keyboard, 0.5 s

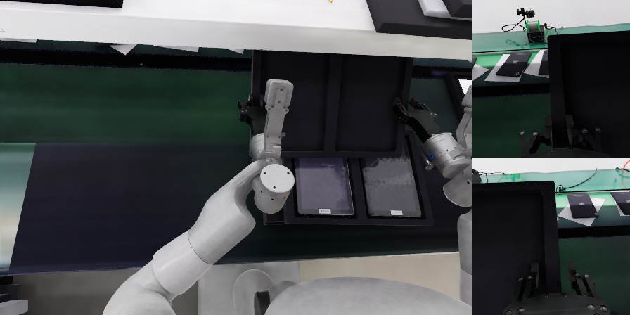R 506 523 355, -4 35 94, 100 0 4, 40. L 105 523 339, -4 32 95, 100 0 4, 19. Camera 753, 10 94 34, 99 -11 0

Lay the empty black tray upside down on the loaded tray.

R> x40 L> f1 x19
